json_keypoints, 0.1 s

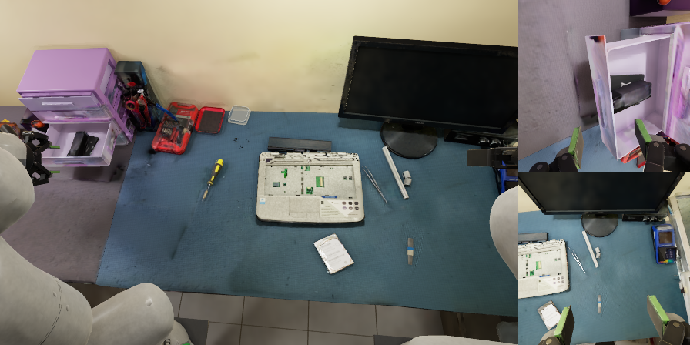R 349 -361 412, 50 -1 -87, 3 -100 2, 88. L 447 673 164, 48 -5 -88, 88 5 47, 65. Camera -3 -5 983, 47 10 -88, 9 -99 -7
{"right": {"points": [289.9, -360.3, 516.1, 347.9, -307.3, 410.7, 351.0, -414.8, 413.2]}, "left": {"points": [390.0, 679.6, 269.0, 484.5, 675.4, 183.8, 409.5, 670.8, 143.5]}}

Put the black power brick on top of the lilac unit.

{"left": {"points": [407.6, 673.0, 277.5, 497.1, 680.7, 186.1, 417.0, 661.3, 150.3]}}
